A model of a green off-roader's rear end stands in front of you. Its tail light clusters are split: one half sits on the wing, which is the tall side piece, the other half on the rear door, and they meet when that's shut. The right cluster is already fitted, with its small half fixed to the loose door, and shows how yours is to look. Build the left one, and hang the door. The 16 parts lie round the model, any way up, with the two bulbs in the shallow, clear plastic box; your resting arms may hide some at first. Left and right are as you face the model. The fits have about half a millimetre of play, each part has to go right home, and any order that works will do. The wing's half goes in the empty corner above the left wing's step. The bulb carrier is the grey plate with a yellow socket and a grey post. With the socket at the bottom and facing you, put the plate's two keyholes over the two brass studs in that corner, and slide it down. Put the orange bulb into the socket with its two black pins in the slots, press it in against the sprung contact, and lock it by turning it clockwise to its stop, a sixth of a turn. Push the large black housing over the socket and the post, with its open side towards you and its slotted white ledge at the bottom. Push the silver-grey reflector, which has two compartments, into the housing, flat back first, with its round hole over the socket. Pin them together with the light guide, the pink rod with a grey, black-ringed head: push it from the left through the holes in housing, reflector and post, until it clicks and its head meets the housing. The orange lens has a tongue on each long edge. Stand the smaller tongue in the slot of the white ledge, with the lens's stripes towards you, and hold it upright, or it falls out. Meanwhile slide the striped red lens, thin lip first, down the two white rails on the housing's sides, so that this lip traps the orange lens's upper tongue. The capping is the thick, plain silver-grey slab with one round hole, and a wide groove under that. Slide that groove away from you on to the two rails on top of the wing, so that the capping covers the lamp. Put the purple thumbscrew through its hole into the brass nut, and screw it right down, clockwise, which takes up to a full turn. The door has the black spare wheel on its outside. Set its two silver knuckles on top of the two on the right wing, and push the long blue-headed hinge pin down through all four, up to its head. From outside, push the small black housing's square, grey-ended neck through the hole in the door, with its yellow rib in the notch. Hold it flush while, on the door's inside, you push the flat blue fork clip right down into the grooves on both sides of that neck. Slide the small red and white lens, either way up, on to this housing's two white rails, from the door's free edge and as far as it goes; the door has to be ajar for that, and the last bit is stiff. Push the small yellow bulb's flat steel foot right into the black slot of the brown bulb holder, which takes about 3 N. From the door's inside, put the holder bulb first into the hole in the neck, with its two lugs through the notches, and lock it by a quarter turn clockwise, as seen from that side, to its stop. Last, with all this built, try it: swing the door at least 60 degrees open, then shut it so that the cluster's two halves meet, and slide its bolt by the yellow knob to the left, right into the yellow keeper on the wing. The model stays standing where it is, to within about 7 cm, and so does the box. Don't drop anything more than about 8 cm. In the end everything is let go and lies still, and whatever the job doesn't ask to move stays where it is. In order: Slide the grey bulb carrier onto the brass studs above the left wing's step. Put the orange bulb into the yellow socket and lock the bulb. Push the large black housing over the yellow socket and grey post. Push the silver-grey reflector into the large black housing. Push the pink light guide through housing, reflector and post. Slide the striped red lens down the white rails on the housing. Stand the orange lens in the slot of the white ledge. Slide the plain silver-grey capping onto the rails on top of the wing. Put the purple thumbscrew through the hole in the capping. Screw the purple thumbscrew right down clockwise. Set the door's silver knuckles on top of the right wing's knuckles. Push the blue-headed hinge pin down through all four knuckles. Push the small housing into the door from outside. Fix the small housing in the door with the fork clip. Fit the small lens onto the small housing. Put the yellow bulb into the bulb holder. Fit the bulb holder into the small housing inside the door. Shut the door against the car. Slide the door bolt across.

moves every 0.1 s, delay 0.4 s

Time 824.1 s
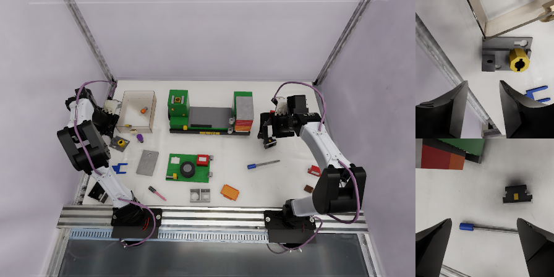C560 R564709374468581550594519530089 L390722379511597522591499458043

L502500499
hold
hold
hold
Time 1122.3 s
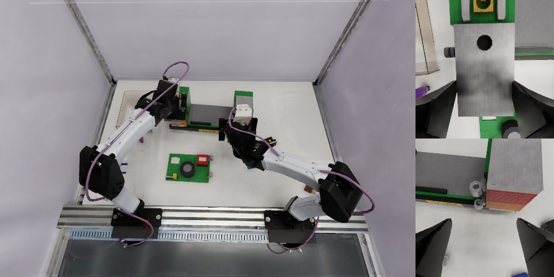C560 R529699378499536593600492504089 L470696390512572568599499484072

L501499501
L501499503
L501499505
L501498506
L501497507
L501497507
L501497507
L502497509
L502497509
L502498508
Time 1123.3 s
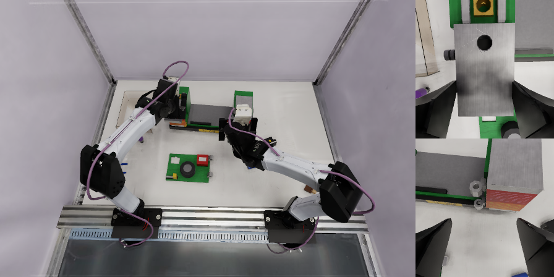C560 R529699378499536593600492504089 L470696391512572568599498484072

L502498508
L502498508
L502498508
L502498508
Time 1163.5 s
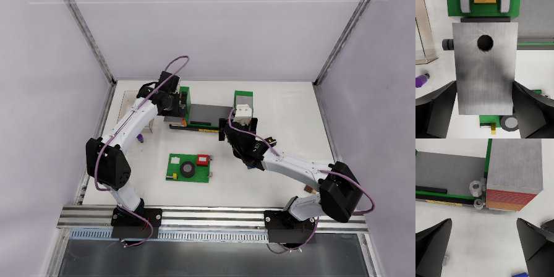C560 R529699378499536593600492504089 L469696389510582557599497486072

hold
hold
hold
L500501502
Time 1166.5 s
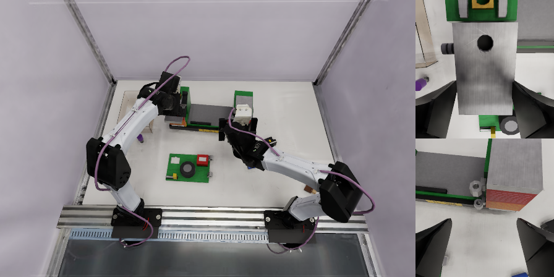C560 R529699378499536593600492504089 L470696390511581558599498485072

L500498500
L500498500
L500498502
L499498504
L499498506
L499498507
L499498508
L500499508
L500500508500499500490
L500500508
L500500508
L499500508
L499499507
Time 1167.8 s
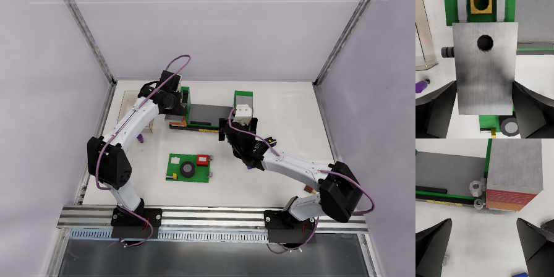C560 R529699378499536593600492504089 L470695391511580559599498485072

L499499507
L499499507
L499499508
L500499507
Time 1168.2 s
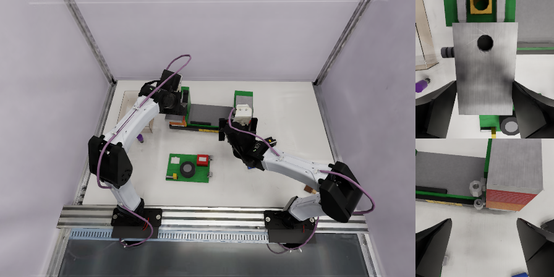C560 R529699378499536593600492504089 L470696391510581558599498485072

L500499507
L500499507
L500499507
L500499507
L500499507
L500499507
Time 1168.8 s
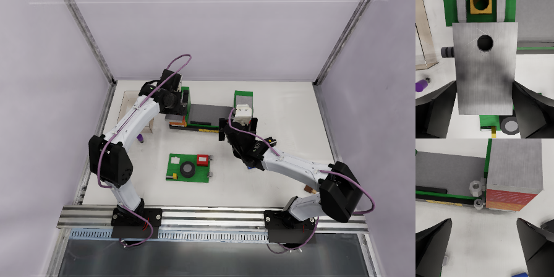C560 R529699378499536593600492504089 L470696391510581557599499485072

L500499506
L500499506
L500499507
L498498508503499501490
L497498509504498503490
L498497510504498503490
L499495510505499503490
L500496510505499502490
L501496510505499501490
L501498509504500499490
L501500508503500497490
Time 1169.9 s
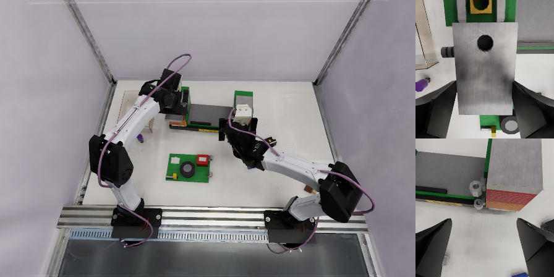C560 R529699378499536593600492504089 L470696391510582556599499485072

L499501507502500495490
L498503506501499494490
L497503506502499495490
L495502507503498497490
L496501508504498500490
L497499508505498503490
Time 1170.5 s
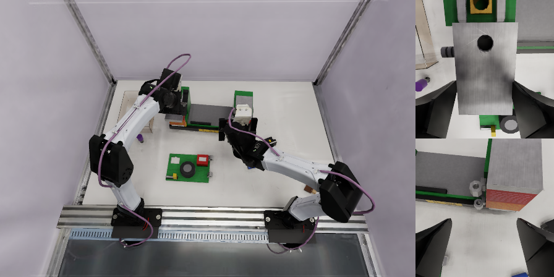C560 R529699378499536593600492504089 L470696391511582556599497485072

L498498508505498504490
L499498508506498504490
L499498508505498503490
L498498508505498502490
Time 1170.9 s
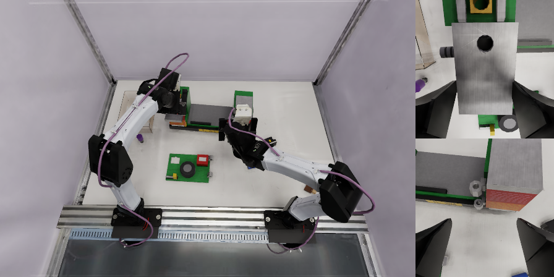C560 R529699378499536593600492504089 L470696391513582555599495484072

L498498508505498501490
L498498508505498501490
L498498508505498501490
L498498508505498501490
L498499508505499501490
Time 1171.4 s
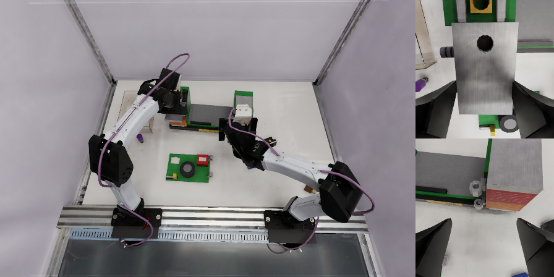C560 R529699378499536593600492504089 L470696391512582555599496485072

L498498508505499501490
L498498508505499501490
L498498508505499501490
L498498508504499501490
L498498508504499501490
L498498508505499501490
L498498508505499501490
L498498508505499501490
L497498509504498503490
L496497509503497506490
L497495511504498506490
L499493512505498506490
L501493511505500503490
L504494511505501501490
L503497509503501498490
L503499507502501496490
L501502506500501495490
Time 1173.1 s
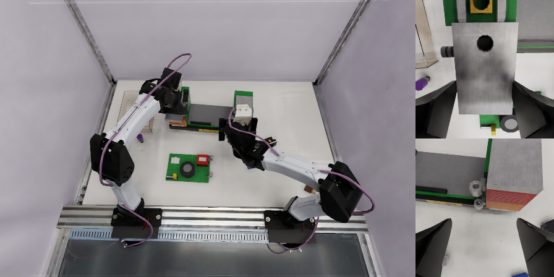C560 R529699378499536593600492504089 L470696391509583555599499485072

L499504505499500494490
L496504505499499495490
L494504506500498497490
L494501507502498500490
L494498509504498502490
L497497509504498503490
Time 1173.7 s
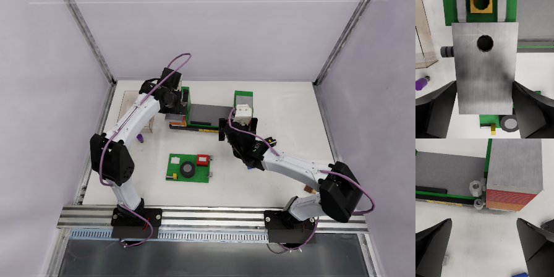C560 R529699378499536593600492504089 L470696391511583554599497485072

L499497509504499503490
L499498509504499502490
L498498509503499501490
L498498509503499500490
L499498509503499500490
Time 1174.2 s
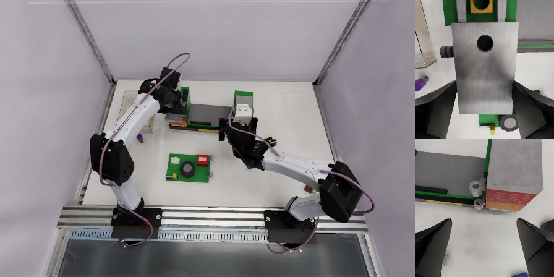C560 R529699378499536593600492504089 L470696391511583554599497485072

L499498508503499500490
L499498509503499500490
L498498509503499500490
L499498508503499500490
L499498508503499500490
L499498509503499500490
L499498509503499500490
L499498509503499500490
L499498509503499500490
L499498509503499500490
L499498508503499500490
L501500499501500500490
L503502489499500500490
L501501483500500500490
L498499478502499500490
L495499472
L493498467
L493498465497499501490
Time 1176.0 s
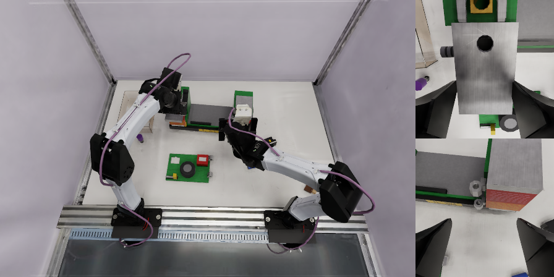C560 R529699378499536593600492504089 L470696391510583555599497486072

L496499470495500500490
L499499477494501499490
L501500482493502499490
L501501484493502499490
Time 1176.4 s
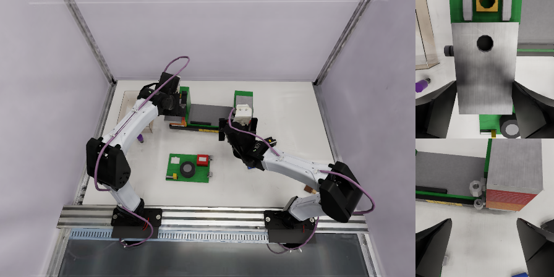C560 R529699378499536593600492504089 L469696390508579561599499487072

L502501486492502499490
L503501488492503499490
L502503488492503499490
L501505483491503500490
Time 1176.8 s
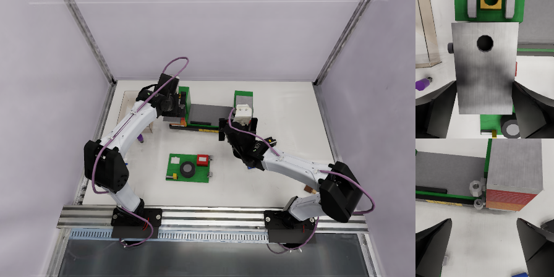C560 R529699378499536593600492504089 L468696390508578562599499488072

L501505480491503500490
L503504479491504500490
L503504479491504500490
L503504479491504500490
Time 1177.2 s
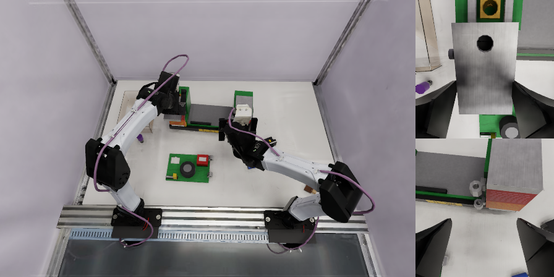C560 R529699378499536593600492504089 L469695393508578563599499489072

L502505479491503500490
L500506480491503500490
L498506483492502501490
L497504487494501501490
L498501491497500501490
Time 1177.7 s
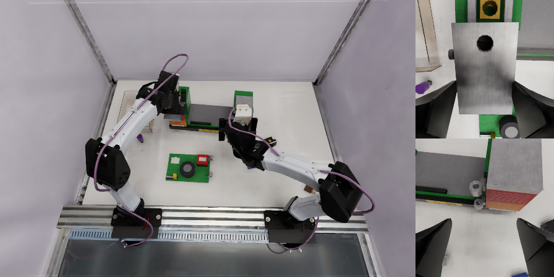C560 R529699378499536593600492504089 L469695392510578562599498488072

L498500495
L498499498
L499498499
L499498499
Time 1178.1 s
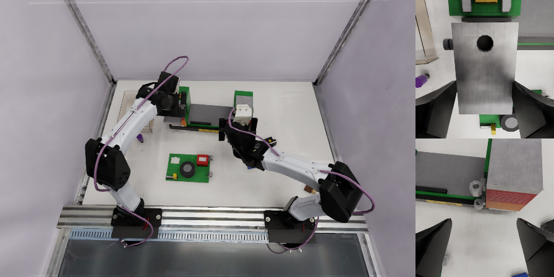C560 R529699378499536593600492504089 L469696388510582556599497486072

L499498499
L499498499
L499498499
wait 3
L499503500
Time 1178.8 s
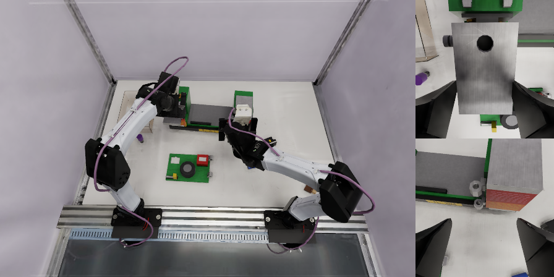C560 R529699378499536593600492504089 L469696388510582556599497486072

L499503500
L500503500
L500503500
L500502500
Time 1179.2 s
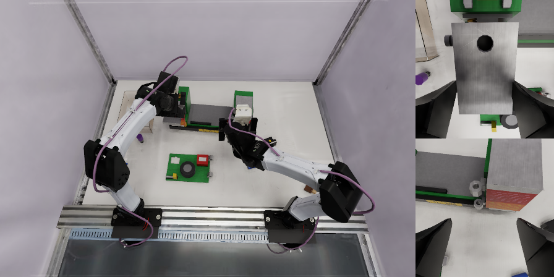C560 R529699378499536593600492504089 L469695388510582556599497486072

hold
hold
hold
hold
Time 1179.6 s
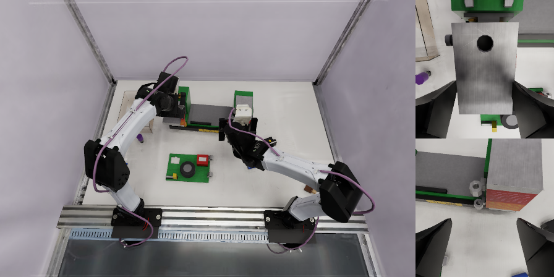C560 R529699378499536593600492504089 L468695387510582556599498486072

L502500504
L503500507
L504500509500501500490
L505499512
L505499512
L505500511
L503502507
L503502506
L503502506
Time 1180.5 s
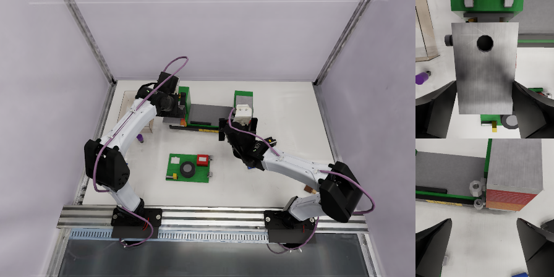C560 R529699378499536593600492504089 L469695388510582557599498486072

L503502506
L502502505
L501502502
hold
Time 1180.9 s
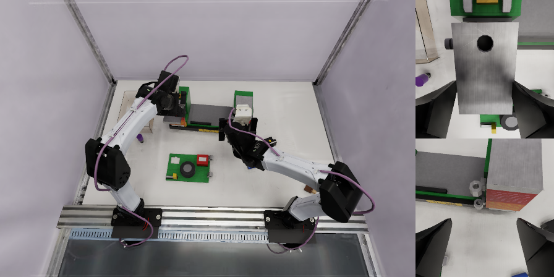C560 R529699378499536593600492504089 L469695389510582557599498486072

hold
hold
hold
hold
